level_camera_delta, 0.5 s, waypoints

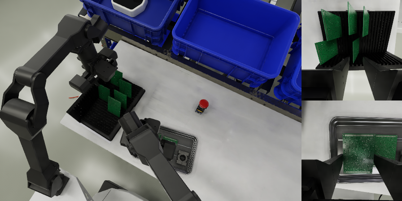R 7 733 131, 12 97 21, 95 -5 -30, 57. L -182 638 344, 6 99 -13, -54 -8 -84, 27. Camera 770, 1 92 39, 100 -1 0

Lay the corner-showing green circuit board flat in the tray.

R499513500500500500513 L500500500500500500501
